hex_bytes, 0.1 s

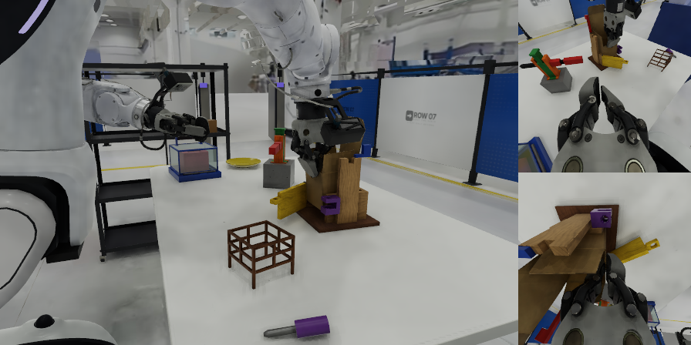R 110 167 672, 8 100 0, -96 8 -26, 2. L -131 99 806, 90 21 -38, -39 0 -92, 0. Camera 267, 0 24 97, 100 0 0

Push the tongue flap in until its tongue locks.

8007F78267EF80180FFFF800800800800800800FF8
